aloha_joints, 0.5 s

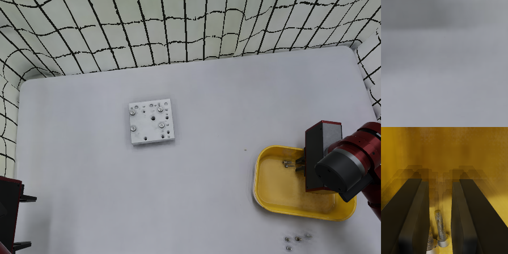R joints 152 -117 72 36 3 -100 -46, 470 -211 32, 0 0 -100, -98 19 0, 11. L joints -123 -117 79 -106 39 130 -67, 378 433 132, 0 0 -100, 100 -2 0, 78. Camera 376 111 720, 30 -5 -95, -7 -100 3
[-2.149, -2.048, 1.380, -1.843, 0.681, 2.276, -1.170, 0.99, 2.645, -2.047, 1.261, 0.622, 0.060, -1.750, -0.810, 0.15]

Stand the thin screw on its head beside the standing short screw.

[-2.149, -2.048, 1.380, -1.843, 0.681, 2.276, -1.170, 0.99, 2.632, -2.024, 1.189, 0.594, 0.126, -1.705, -0.771, 0.14]
